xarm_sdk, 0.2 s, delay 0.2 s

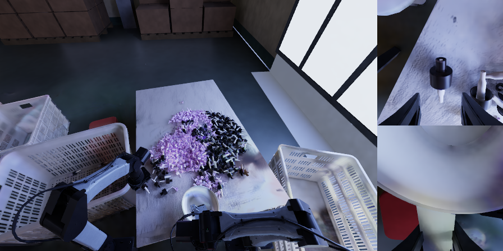R 10 -113 111, 0 -2 -100, 23 -97 2, 24. L 257 183 62, -2 0 -100, 67 -74 -2, 44. Camera -53 -54 856, 67 -3 -75, -6 -100 -2
right.set_servo_cartesian([9.6, -112.9, 111.4, 178.9, 0.4, 13.4])
right.set_gripper_position(208)
left.set_servo_cartesian([256.6, 183.4, 61.7, -179.1, 0.7, 42.0])
left.set_gripper_position(381)

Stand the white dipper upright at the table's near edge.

right.set_servo_cartesian([4.7, -104.5, 61.4, 179.4, 0.4, 9.9])
right.set_gripper_position(0)
left.set_gripper_position(374)
